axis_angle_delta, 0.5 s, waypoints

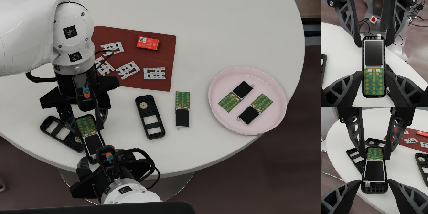R 377 13 51, 77 28 -57, 34 -94 0, 43. L 436 33 63, -29 -10 -95, -32 95 0, 33. Camera -1 -16 853, 52 -11 -85, -7 -99 8

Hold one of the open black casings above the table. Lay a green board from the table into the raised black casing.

right position: -0.2 0.2 -0.1; rotation: 0.19 0.50 0.85 0.3; gripper: 3.0
left position: 0.2 0.1 0.3; rotation: 0.03 -0.07 1.00 0.5; gripper: 4.8
